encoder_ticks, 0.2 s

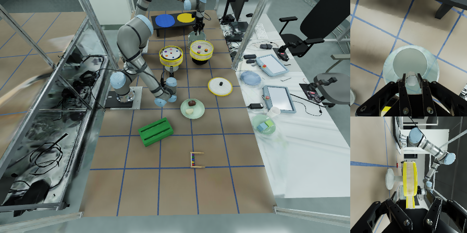R joints 62 -64 124 -59 -28 88, 399 -168 132, 0 100 0, 0 0 100, 88. L joints -79 -119 -85 -66 90 -105, 676 374 139, 0 0 -100, 90 44 0, 38. Camera 424 -1125 998, 0 49 -87, 100 -1 -1
2749,1315,3456,1373,1727,3054,88,1151,699,1084,1298,3073,856,38

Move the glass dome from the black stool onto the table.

2749,1315,3456,1373,1727,3054,88,1151,699,1083,1299,3073,856,57
